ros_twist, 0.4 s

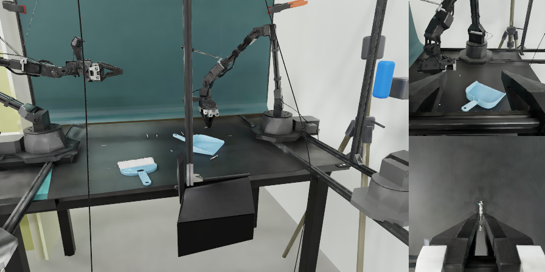R 163 -198 32, -2 -3 -100, 99 10 -2, 3. L 0 179 308, 1 -100 0, -100 -1 3, 65. Camera -1128 133 425, 92 -22 -32, -23 -97 0

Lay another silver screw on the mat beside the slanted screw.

right_twist: {linear: {x: 0.001, y: -0.001, z: 0.000}, angular: {x: 0.00, y: 0.00, z: 0.00}}
right_gripper: {position: 0.001}
left_twist: {linear: {x: 0.000, y: 0.000, z: 0.000}, angular: {x: 0.00, y: 0.00, z: 0.00}}
left_gripper: {position: 0.065}
